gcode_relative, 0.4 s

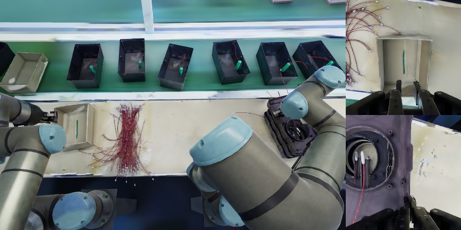R 358 -536 173, 0 1 -100, -27 96 0, 4. L 332 432 227, 26 4 -97, -14 99 0, 22. Camera 21 -46 929, 43 -2 -90, -2 -100 2

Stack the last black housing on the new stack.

T1 G91 G1 X1.0 Y-5.9 Z0.3 A-0.2 B-0.2 C-0.9 S0.0
T2 G91 G1 X0.0 Y0.0 Z0.0 A0.0 B0.0 C0.0 S21.6
